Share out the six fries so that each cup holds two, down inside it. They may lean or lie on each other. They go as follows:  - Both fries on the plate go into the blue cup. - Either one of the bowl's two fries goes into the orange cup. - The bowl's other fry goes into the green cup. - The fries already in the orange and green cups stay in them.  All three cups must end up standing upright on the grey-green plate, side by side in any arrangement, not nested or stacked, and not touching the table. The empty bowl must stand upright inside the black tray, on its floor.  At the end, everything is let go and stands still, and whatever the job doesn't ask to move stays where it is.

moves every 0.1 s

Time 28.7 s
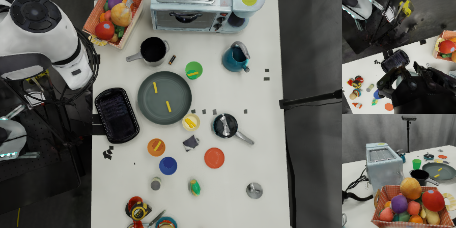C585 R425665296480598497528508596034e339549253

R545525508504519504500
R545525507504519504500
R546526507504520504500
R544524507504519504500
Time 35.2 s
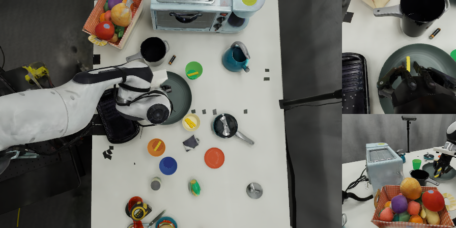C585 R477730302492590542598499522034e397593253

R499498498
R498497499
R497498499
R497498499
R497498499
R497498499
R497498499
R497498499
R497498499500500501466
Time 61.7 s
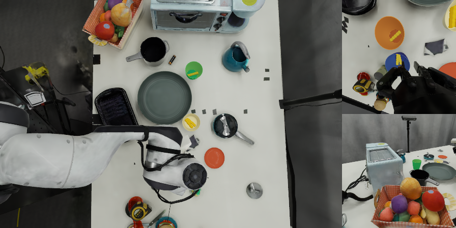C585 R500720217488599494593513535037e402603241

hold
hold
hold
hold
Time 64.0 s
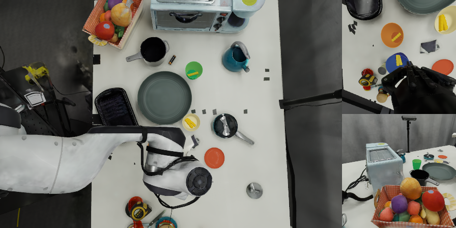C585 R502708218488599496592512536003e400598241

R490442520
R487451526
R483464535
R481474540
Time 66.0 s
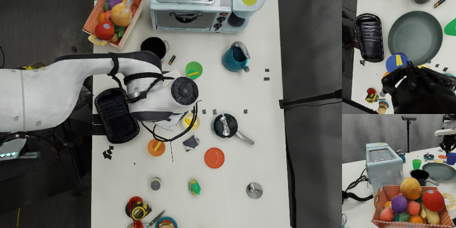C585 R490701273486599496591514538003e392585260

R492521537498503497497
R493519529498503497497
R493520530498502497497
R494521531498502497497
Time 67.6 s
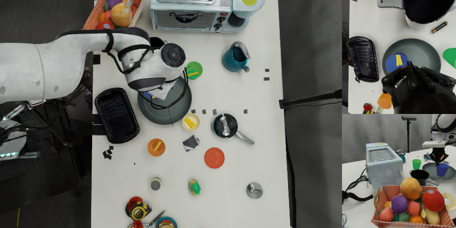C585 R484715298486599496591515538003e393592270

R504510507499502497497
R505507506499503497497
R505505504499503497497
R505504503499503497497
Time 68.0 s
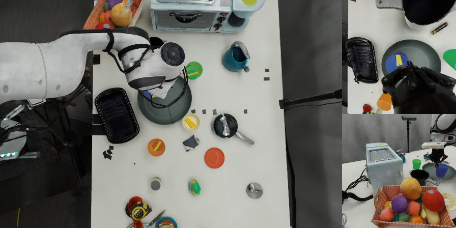C585 R484716299486599496591515538003e393593271

R505504503499502497497
R504505503499502497497
R503504502499502498497
R502503501
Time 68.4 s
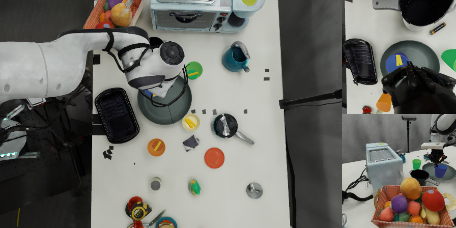C585 R484717300487599496592513536003e393593271

R502502499
R502500498
R501499498
hold
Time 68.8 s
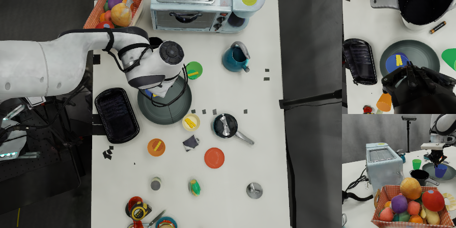C585 R485717300488599495593513535003e393593272

hold
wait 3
R499502501
R499504500
R499504500500500500517
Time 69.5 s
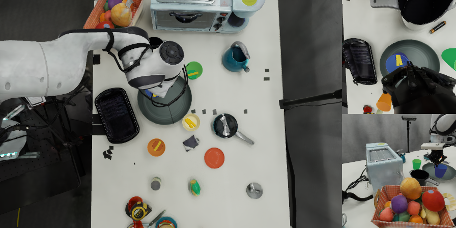C585 R485717299488599495593513535004e393594272

R500504500500500500517
R500503500500500500516
R500502501500500500506
hold
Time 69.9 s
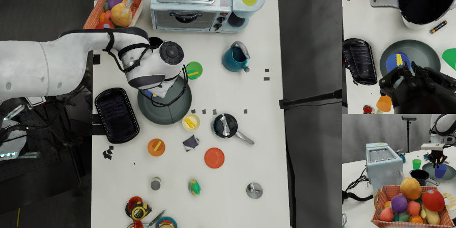C585 R485718300488599495593513536020e393594272

hold
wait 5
R502490500
R503480501
R504473499501499499500
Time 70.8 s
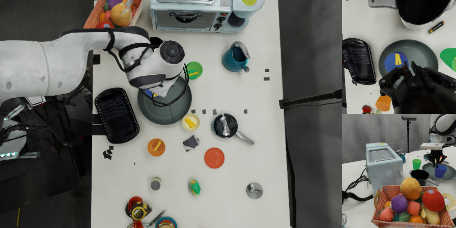C585 R487717300490599495593512536020e393594272

R502469496501497499500
R507472483502494497500
R512478471502491496500
R508485471502492497500
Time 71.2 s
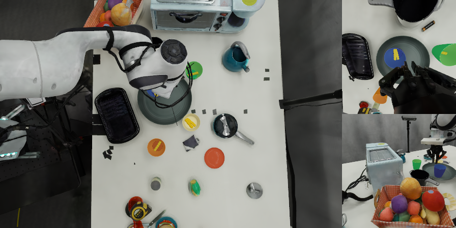C585 R492710297494600496592507539020e393592270

R510492465503492497500
R512496463503492497500
R515497460503491497500
R510497469503492498500
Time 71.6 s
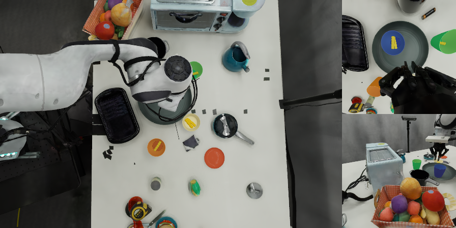C585 R498710286499600497590502544020e394592266

R512499469503492498500
R515501470504492497500
R520502467504491497500
R516503474504493498500
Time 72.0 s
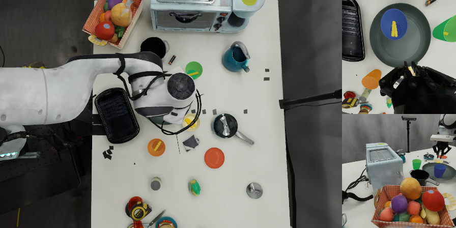C585 R503709276502600498587499550020e396592262

R520505474505493497500
R523507474506492497500
R525507473506491496500
R520506479505493497500
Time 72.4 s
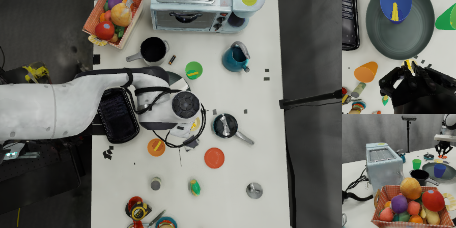C585 R509711266506600500584495554020e398595257

R518507483506493497500
R516508488506493497500
R514508490506493497500
R513507491505494497500
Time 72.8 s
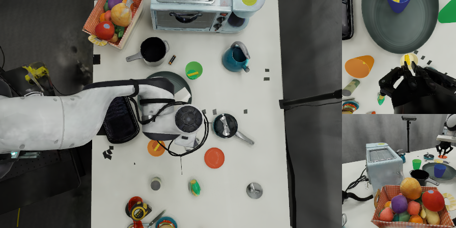C585 R513713261508600503581491558020e400598253

R511506492505494498500
R509506495505494498500
R507506497505494497500
R506507499505494497500
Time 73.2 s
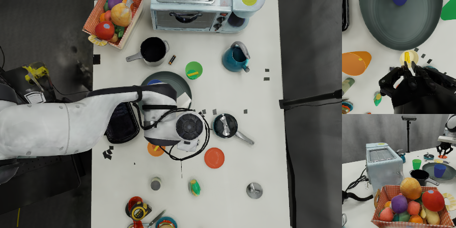C585 R516716258510599506578488561020e401601251

R505507499506494497500
R504507499506494497500
R503504499505495498500
R502501500504496499500
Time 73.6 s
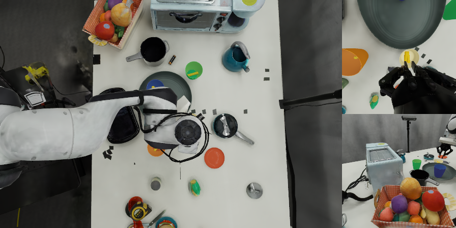C585 R517718257512599508576485564020e402602249

R501499502503497499500
R501498504503498499500
R501498504503498499500
R500498503503498500500
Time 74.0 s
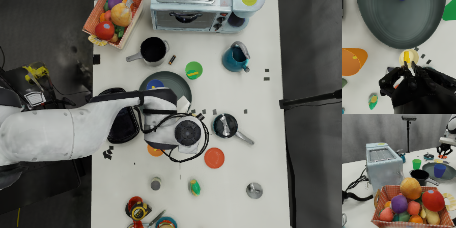C585 R517718258513599509575484564020e402602248

R500498501502498500500
hold
hold
hold
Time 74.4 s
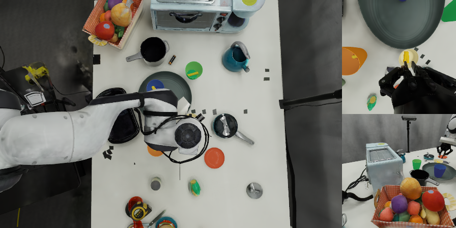C585 R517718258513599511574483565020e402602247

hold
hold
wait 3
R497508502
R495516504
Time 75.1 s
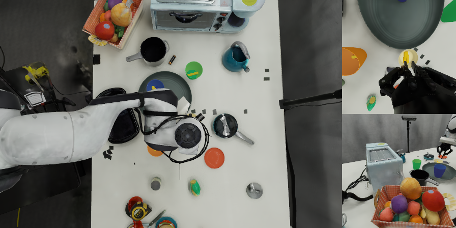C585 R517718258513599511574483565020e402602247

R495516504
R496520503
R498521502
R499520502
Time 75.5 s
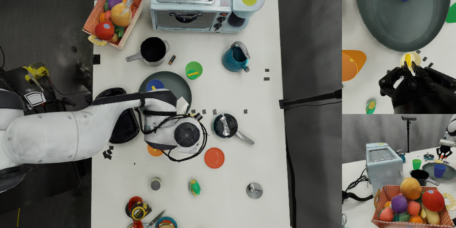C585 R516723259512599512574484565020e403604247

R500519502
R501515502
R502513502
R503512502
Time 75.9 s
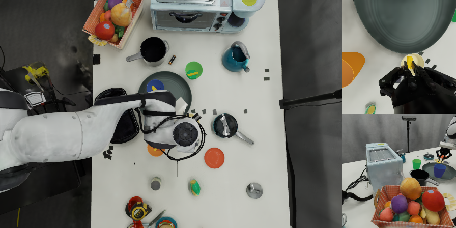C585 R515727259511599511574484565020e403606248

R504512502
R504513502
R504511502
R504508502
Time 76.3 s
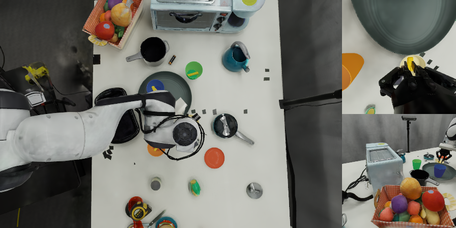C585 R515729259511599511574484565020e404608248

R505505502
R505504502
R504503502
R504504502
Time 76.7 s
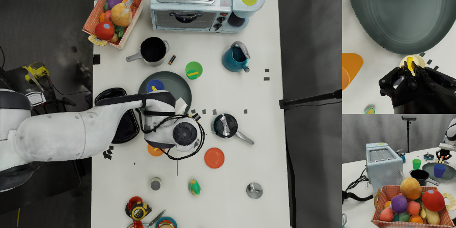C585 R515729259512599511574484565020e404608248

R503504501
R502503500
R502502499
hold
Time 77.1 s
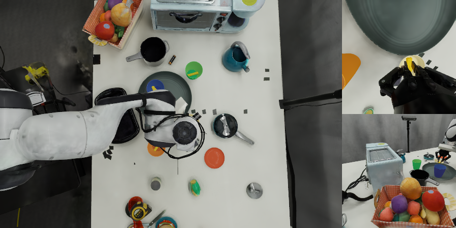C585 R516730260513599512574483565020e404609248

R500501498
R499500498
R499500498
hold
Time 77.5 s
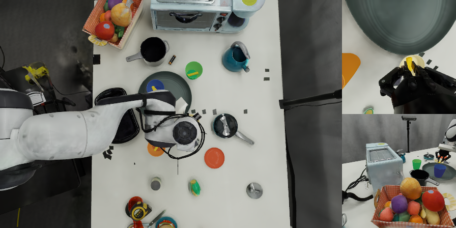C585 R516730259513599511574483565020e404609248

hold
hold
hold
hold
R499499500501500500480
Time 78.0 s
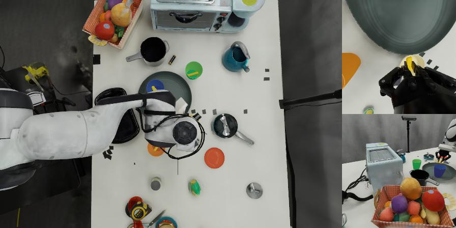C585 R516730259513599511574483565019e404609248

R499499500501500500480
R499500500500500500483
R497501500500500501489
R497501500500500500489
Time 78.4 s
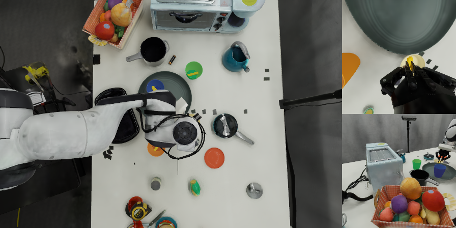C585 R516730259513598511574483565011e404609248

R497501500500500500489
R497501500
R498501500
R498501500
R498501500
R498491500
R498482500
R494473497499500501490
R490465494499500502490
R479462486498500503490
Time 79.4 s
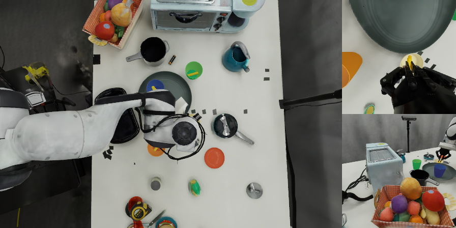C585 R516726259514598511574483565011e403606248

R468463479497500505490
R462467476497500505490
R457470473497500505490
R454471472497499505490
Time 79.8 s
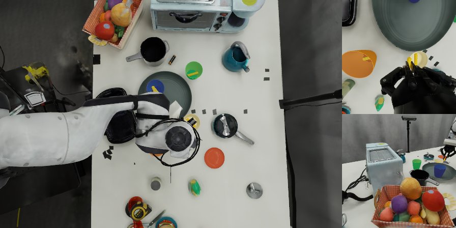C585 R508720252510599508575487565011e399596247

R453472471497499505490
R462475477498499503490
R463475477498499502490
R463475476497499502490
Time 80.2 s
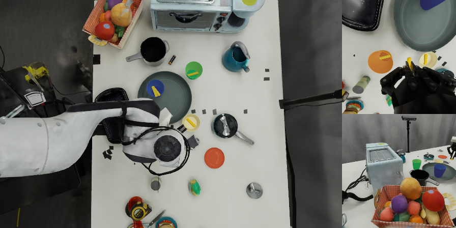C585 R497715245506600507576491565011e394586245

R462475474497499502490
R470477479497499501490
R473479481497499501490
R477481484497499501490
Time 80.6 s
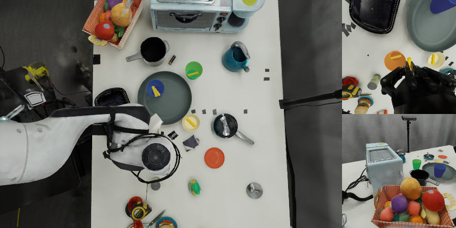C585 R488712239504600505576494565011e389579244

R480484485497498501490
R484485487497498501490
R487486488
R492486491
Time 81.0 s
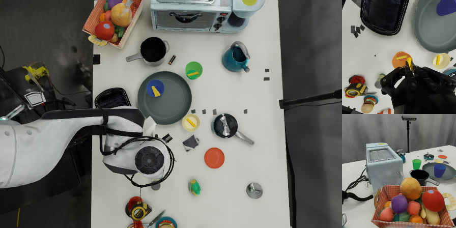C585 R483710236502600503576497565011e387576244

R493488491
R494490491498499500490
R494491491497499500490
R495492490497499501490
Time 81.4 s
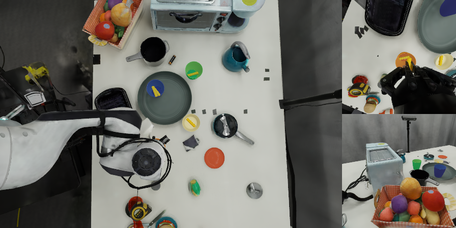C585 R480710235500600503576498565011e386575243

R496492491497499501490
R498491493
R500490495
R501490497
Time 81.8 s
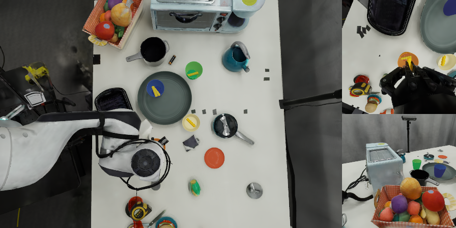C585 R479711234500600502576499565011e386575243

R501489497
R501489497
R502489497
R501490498
R500493499
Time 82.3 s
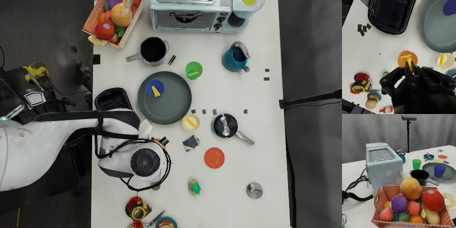C585 R480709233501600501575499566011e385574243

R498496499
R498499500
hold
R499502500
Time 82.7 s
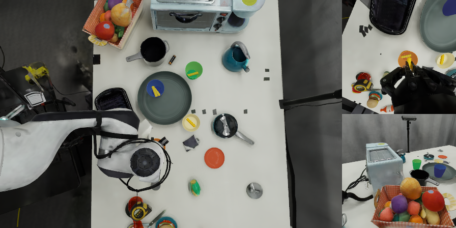C585 R479708233500600500575500566011e384573243

hold
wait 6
R502509501
R502518502
R502529502
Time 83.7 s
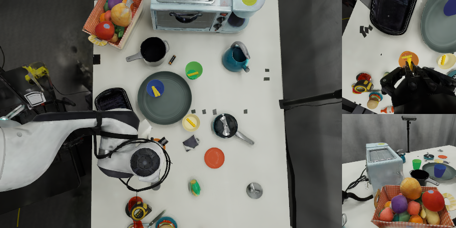C585 R478709233499600500576501565011e385574243

R503538502
R505541502
R507540502
R509533502
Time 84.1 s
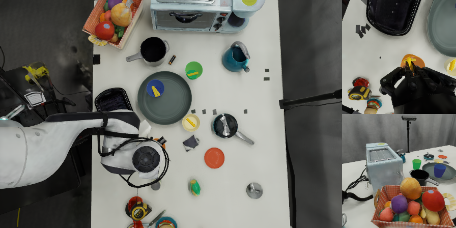C585 R476719233498600500575502566011e388578243

R511526502501500497490
R513516502501500497490
R513510503501500497490
R513506503501500497514
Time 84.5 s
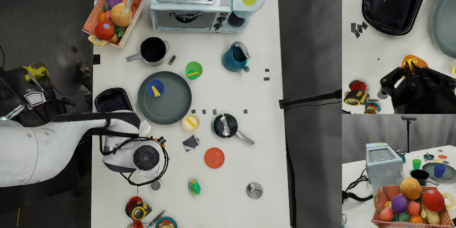C585 R476723233498600499575502566011e390580243

R513505503501500497508
R512505502501500497508
R512505502
R510505502
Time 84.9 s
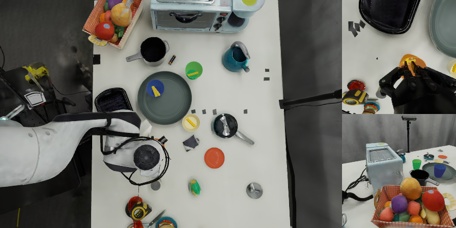C585 R478723233500600499575501566019e391581243

R507505502
R504504501
R502502501
hold
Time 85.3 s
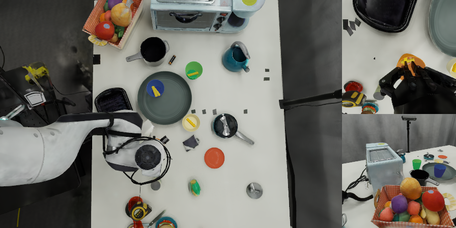C585 R480725233500600500576500565019e392582243

hold
R499498500
R498487500
R498476500
R498462500
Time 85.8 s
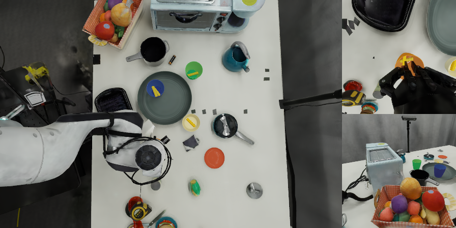C585 R481723233502600500576499565019e391582243

R496450500499499502500
R500451508497499506517
R507457515495499508517
R512474518492500509515
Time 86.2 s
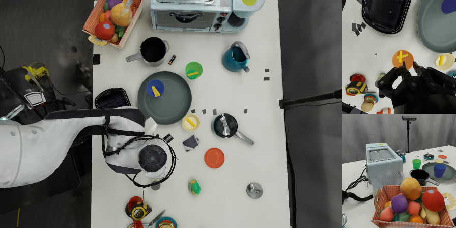C585 R484711236499600501575500566034e388578244

R515491518490501510505
R509510509491501508500
R505522500492501506500
R500526491493501505500
